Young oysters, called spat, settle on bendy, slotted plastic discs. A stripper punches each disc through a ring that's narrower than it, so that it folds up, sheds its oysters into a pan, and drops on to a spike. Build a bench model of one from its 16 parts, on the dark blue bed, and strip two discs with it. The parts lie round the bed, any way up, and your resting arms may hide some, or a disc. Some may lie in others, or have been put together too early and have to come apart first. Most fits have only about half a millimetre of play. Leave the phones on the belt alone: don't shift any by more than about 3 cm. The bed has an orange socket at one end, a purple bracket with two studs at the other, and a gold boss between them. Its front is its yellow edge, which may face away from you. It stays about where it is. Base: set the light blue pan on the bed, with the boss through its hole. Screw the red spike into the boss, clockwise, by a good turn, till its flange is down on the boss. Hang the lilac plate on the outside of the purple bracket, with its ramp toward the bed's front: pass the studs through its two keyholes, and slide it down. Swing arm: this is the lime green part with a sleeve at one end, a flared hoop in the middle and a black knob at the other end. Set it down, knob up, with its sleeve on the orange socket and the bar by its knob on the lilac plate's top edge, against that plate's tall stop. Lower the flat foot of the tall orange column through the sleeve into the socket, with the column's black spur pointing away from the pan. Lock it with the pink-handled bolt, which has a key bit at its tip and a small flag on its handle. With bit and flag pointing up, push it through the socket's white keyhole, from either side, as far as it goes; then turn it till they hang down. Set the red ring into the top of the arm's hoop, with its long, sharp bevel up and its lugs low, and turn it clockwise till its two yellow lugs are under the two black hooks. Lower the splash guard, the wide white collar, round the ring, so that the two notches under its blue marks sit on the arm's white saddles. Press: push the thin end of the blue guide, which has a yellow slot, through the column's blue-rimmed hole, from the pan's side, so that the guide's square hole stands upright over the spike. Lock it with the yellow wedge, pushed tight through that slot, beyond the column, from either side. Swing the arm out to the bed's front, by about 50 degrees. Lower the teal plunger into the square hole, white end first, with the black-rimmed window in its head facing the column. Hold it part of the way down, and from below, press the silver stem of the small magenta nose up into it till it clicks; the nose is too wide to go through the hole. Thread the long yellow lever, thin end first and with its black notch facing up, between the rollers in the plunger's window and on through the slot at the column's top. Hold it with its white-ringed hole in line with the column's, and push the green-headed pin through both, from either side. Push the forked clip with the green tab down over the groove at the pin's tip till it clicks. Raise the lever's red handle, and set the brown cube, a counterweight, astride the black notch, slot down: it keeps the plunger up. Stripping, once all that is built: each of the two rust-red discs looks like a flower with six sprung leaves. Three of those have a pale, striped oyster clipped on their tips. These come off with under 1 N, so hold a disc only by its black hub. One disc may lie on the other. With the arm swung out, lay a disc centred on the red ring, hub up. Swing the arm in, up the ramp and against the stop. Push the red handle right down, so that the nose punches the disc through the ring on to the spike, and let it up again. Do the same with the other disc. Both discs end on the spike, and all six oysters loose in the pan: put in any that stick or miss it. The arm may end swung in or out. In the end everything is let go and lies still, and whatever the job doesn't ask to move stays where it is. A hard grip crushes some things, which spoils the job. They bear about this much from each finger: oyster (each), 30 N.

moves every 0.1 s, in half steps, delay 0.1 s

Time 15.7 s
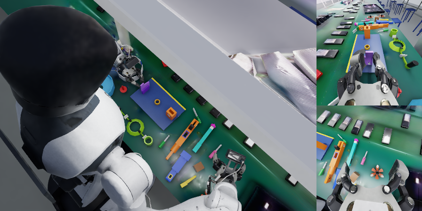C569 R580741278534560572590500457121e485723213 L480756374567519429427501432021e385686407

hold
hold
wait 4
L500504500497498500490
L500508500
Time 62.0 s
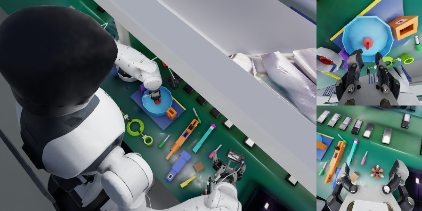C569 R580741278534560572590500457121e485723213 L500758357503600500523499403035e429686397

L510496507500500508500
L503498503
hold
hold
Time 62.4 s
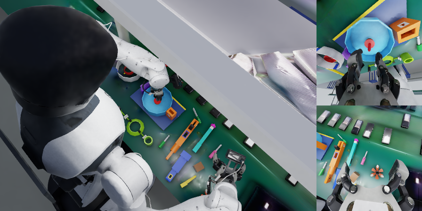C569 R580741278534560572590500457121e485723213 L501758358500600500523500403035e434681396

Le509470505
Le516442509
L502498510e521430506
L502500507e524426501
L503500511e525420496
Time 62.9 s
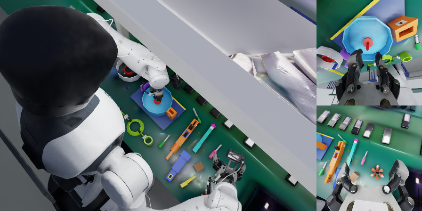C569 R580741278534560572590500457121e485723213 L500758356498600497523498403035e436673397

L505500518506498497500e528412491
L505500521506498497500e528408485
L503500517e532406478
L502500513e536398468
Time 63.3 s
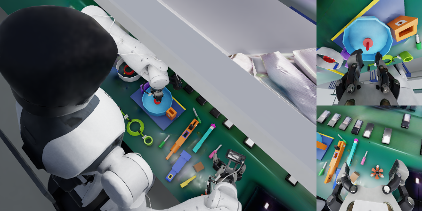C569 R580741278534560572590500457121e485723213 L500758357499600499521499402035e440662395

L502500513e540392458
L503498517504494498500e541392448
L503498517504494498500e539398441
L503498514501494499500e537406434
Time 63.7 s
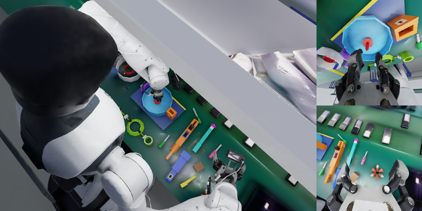C569 R580741278534560572590500457121e485723213 L500758357499600499521500402035e445650390

L505498513501494499500e536412429
L506498514501494499500
L506496517503494497500
L503498506500494497500e513464468
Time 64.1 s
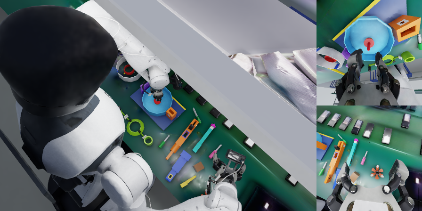C569 R580741278534560572590500457121e485723213 L501758358499600501521501402035e448643385

L501500501499494499500e513466468
L504500504
L504498504499494499500
L504498501497494497500
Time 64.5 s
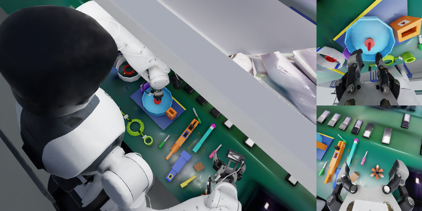C569 R580741278534560572590500457121e485723213 L501758358499600501521501402035e449641383

L500498500499494499500
L496500496
L498500496
hold
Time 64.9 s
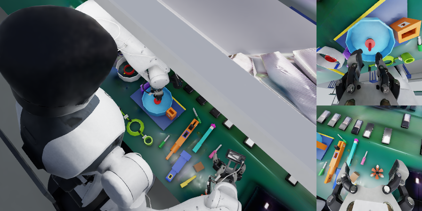C569 R580741278534560572590500457121e485723213 L501758358499600501523501403035e449639382

hold
hold
hold
L499516499
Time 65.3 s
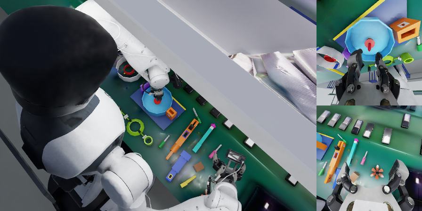C569 R580741278534560572590500457121e485723213 L501757358499600500524501403035e450640382

L499530499
L494534497
L496528496497502500500
L497520497
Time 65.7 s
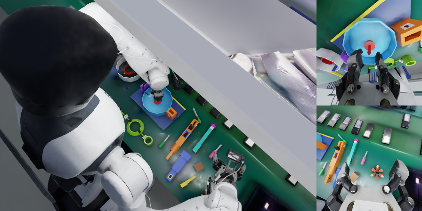C569 R580741278534560572590500457121e485723213 L501763358500600500523500403035e451643382

L497516500
L500514500
L499514499
L499514499
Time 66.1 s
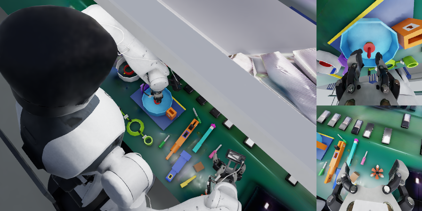C569 R580741278534560572590500457121e485723213 L500766358500600499523499403035e451645382

L499512499
L499512499
L499510499
L499506499500500500466
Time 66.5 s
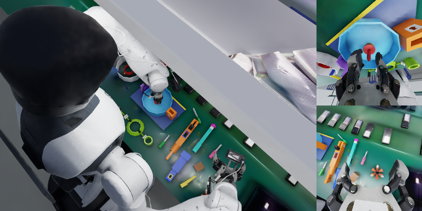C569 R580741278534560572590500457121e485723213 L500768358500600499523499403035e451646382

L500502500500500500466
L499502501500500500479
L497502500500500500490
L499502499500500500490
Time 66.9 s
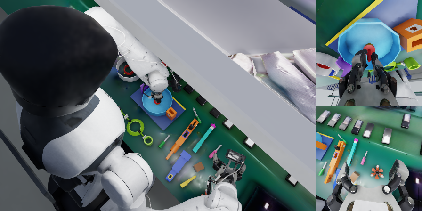C569 R580741278534560572590500457121e485723213 L501768358500600499523499403011e452646381

L499502499500500500490
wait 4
L494502500501516501490
L492502500501534501490
L492502500501540501490
L493502502500538503490
L493502502500538503490
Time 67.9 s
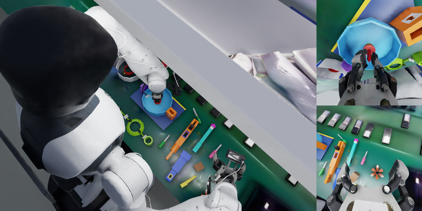C569 R580741278534560572590500457121e485723213 L500768358501600500496500400011e453645379

L492502503500540503490
L492502503501540501490e500500500
L493502504501538501490e497502503
L494502503500538503490
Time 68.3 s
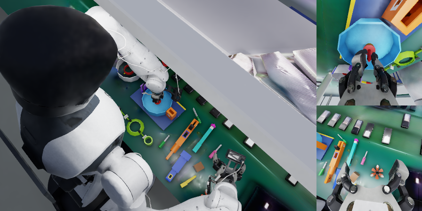C569 R580741278534560572590500457121e485723213 L500768358501600500467500406011e453644378

L494502503500538503490
L495502506501538501490
L495502506501538501490
L495502506501538501490e499504504
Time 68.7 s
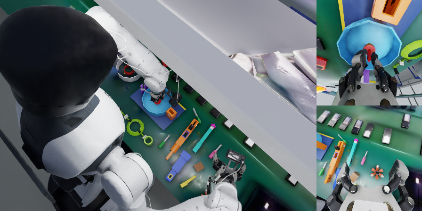C569 R580741278534560572590500457121e485723213 L500768358500600499441500419011e454643377

L495502506501540501490e497506509
L496502504501538501490
L496502504501538501490
L497502506501538501491
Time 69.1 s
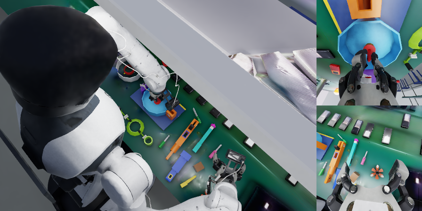C569 R580741278534560572590500457121e485723213 L500768358500600500420500440011e454643377

L497502506501538501491e497506506
L497502506501538501491e496508510
L499502504499538501491
L499502504501538501491
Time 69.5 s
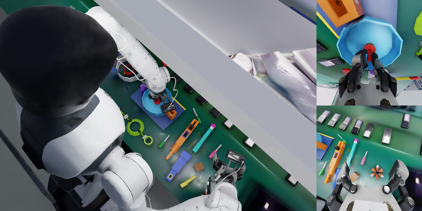C569 R580741278534560572590500457121e485723213 L500768359500600500406500466011e454644377

L499502504501538501491
L499502504501538501491e496508510
L500502506500538500491e493510513
L500502506500538500491
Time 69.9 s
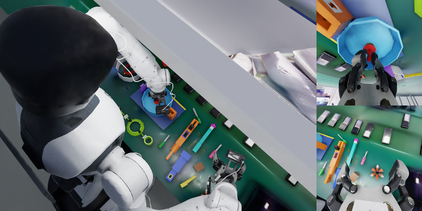C569 R580741278534560572590500457121e485723213 L500768359500600500400500495011e454644378

L500502506501538501491
L500502506503538500491
L500502506501538499491
L500502506500538500491
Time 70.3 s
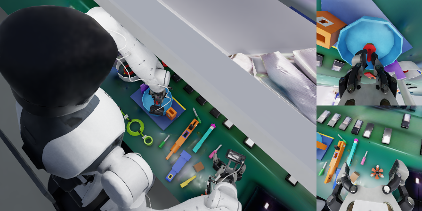C569 R580741278534560572590500457121e485723213 L501768359500600500403500525011e453644378

L500502506501538501491
L500502506503538500491
L502502504503538500491
L502502504500538500491
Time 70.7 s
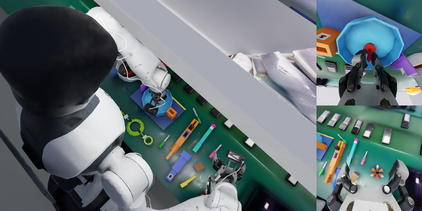C569 R580741278534560572590500457121e485723213 L501769359500600500414500551011e454644377

L502502504500538500491
L502502504503538500491
L502502504503540500491
L502502504501540499491e499502504
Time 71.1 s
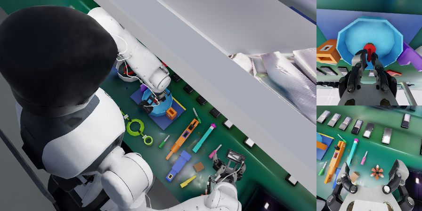C569 R580741278534560572590500457121e485723213 L501769359500600500433500574011e455643375

L502502504501538499491e496504507
L500502503500536500491
L500500503500538500491
L500500503500540500491
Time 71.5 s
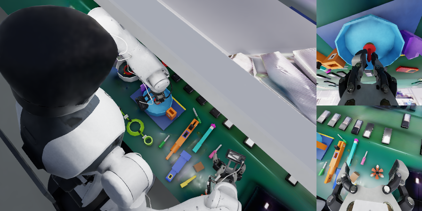C569 R580741278534560572590500457121e485723213 L502769359500600500457500590011e455642374

L500500503503540500491
L500500503503538500491e500502503
L501500501500538500491e496506510
L501502501500538500491
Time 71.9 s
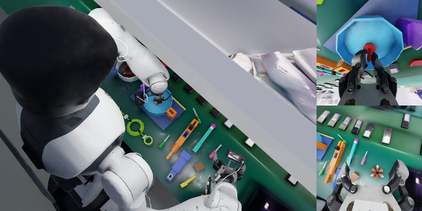C569 R580741278534560572590500457121e485723213 L502769358500600500486500599011e456642372

L500502503501538499491
L500500503501538499491
L500500503501538501491e497504506
L500500503501540501491e496506510
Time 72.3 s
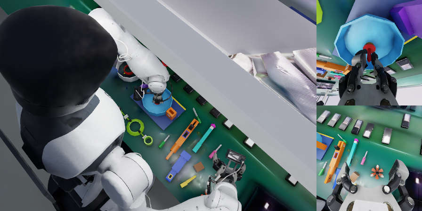C569 R580741278534560572590500457121e485723213 L502769358500600500516500599011e456641371

L501502501500538500491
L501500501500538500491
L501500501501538499491
L500500503501520499491e497504509
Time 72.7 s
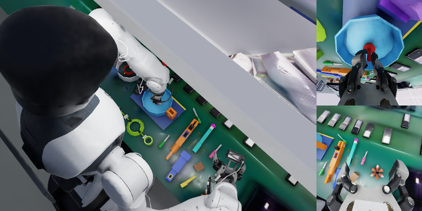C569 R580741278534560572590500457121e485723213 L502769357500600500543500590011e456642372

Le495506514
hold
hold
hold
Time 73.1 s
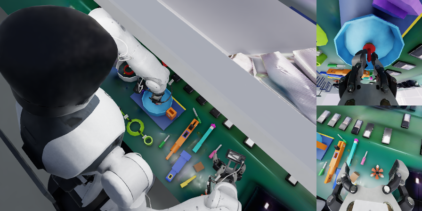C569 R580741278534560572590500457121e485723213 L502769358500600500545500589011e456642373

hold
hold
L500500503500500500521
L500500503500500500521
L500500500500500500516
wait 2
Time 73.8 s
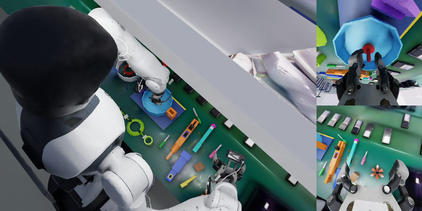C569 R580741278534560572590500457121e485723213 L502769358501600501545499589030e456642373

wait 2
L496498499
L493498499
L493498502
L497498503500468500500e488512527
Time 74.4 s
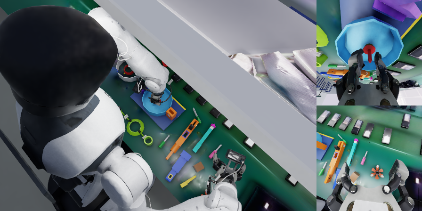C569 R580741278534560572590500457121e485723213 L501769358500600500545500589031e455642374

L500498503500436500500e486520536
L500500494497426500500
L500500497499426501500
L501500499499426499500
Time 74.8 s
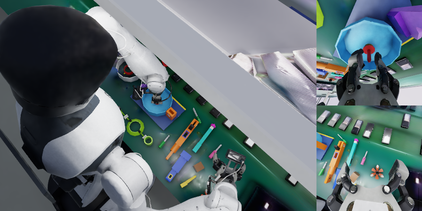C569 R580741278534560572590500457121e485723213 L500769358500600501495499600031e453646379

L501502499499426499500
L497502497499428501500
L498502496500428500500e489520517
L500500497499426499500e492516514
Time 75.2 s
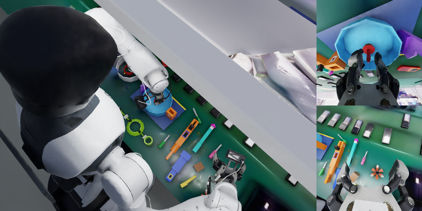C569 R580741278534560572590500457121e485723213 L501769358500600500443500582031e450651385

L499500501500428500500
L499502501500428500500
L498502496497426500500e497508503
L498502496497426500500e508486488
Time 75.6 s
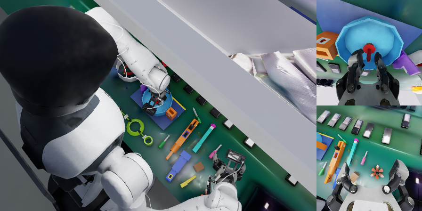C569 R580741278534560572590500457121e485723213 L500769357499600498408500540031e448655388

L505498510504426498500
L502498510503428500500
L500500506501428501500
L502500504501426501500
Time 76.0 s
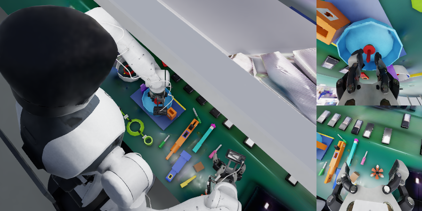C569 R580741278534560572590500457121e485723213 L500769358500600500401500485031e448654387

L501500501501428499500
L500500500501428499500e497502503
L497502500500426500500e497504503
L500500503500428500500
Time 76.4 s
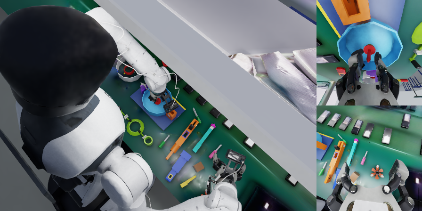C569 R580741278534560572590500457121e485723213 L501769358500600500424500435031e448655388

L500500503500428500500
L500500500500426500500
L499502499500426500500
L499502499499426499500
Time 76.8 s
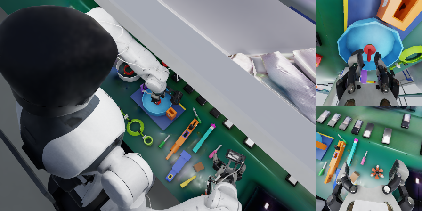C569 R580741278534560572590500457121e485723213 L501769358500600501470501405031e446658390

L499500499497426500500
L500500497497426500500
L501502499499426499500
L499502499500426500500
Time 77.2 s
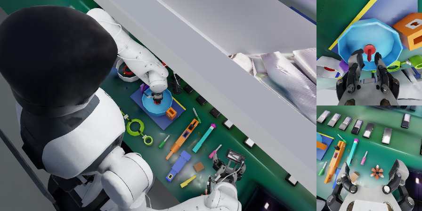C569 R580741278534560572590500457121e485723213 L501769359500600501526500403031e443664393

L498502496499426501500e482536511
L500502494497460500500e492518506
L501500501499492499500
hold
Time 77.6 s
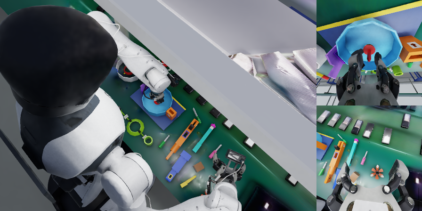C569 R580741278534560572590500457121e485723213 L501769358500600500555500416031e441669394

hold
hold
hold
L500500500500500500470
L500500500500500500470
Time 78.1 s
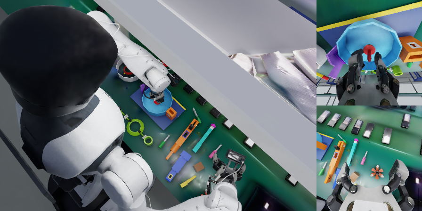C569 R580741278534560572590500457121e485723213 L501769358500600500555500416019e441669394

L500500500500500500482
L500500500500500500490
L500500500500500500490
L500500500500500500490
L500500500500516500490
L500500500500532500490
